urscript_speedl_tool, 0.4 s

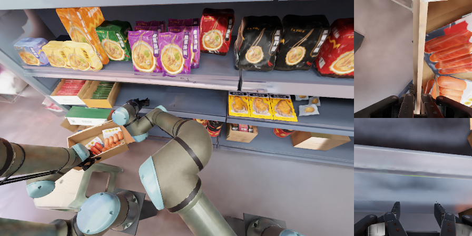R -290 708 593, 5 59 81, -100 0 6, 60. L -531 775 234, 41 86 30, -42 -11 90, 7. Camera 761, -7 85 53, 100 9 0

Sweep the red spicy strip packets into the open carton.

speedl(in_tool([0.000, 0.000, 0.000, 0.00, 0.00, 0.00]), a=5) # right
rq_move(83) # right
speedl(in_tool([0.298, -0.057, -0.167, -0.63, 0.14, -1.11]), a=5) # left
rq_move(255) # left
